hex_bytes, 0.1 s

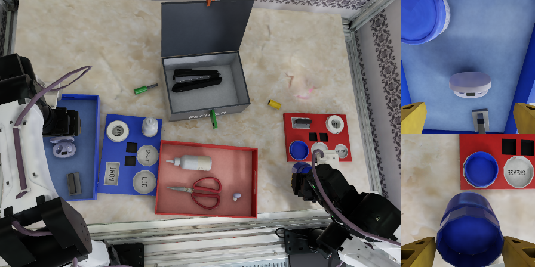R 441 732 53, 13 89 43, 99 -14 0, 54. L -223 749 164, -1 100 0, 100 1 9, 72. Camera 860, 18 96 22, 98 -19 0

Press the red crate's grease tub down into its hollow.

8268668238037E6807A2F8008008008008008003A9
